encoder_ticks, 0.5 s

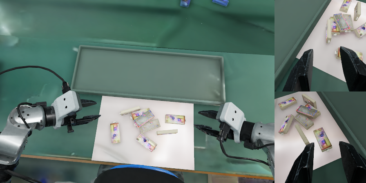R joints 7 -68 -17 -30 49 34 59, 212 -143 88, 25 80 -55, 93 -36 -9, 32. L joints 16 70 32 -36 -52 39 -58, 207 147 91, 34 -78 -53, -90 -42 5, 33. Camera 100 17 637, 30 3 -95, 11 -99 0
2123,1269,1859,1702,2611,2431,2718,32,2226,2849,2413,1636,1461,2491,1389,33

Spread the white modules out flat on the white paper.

2058,1282,1921,1792,2540,2273,2881,33,2141,2882,2303,1748,1523,2329,1221,33
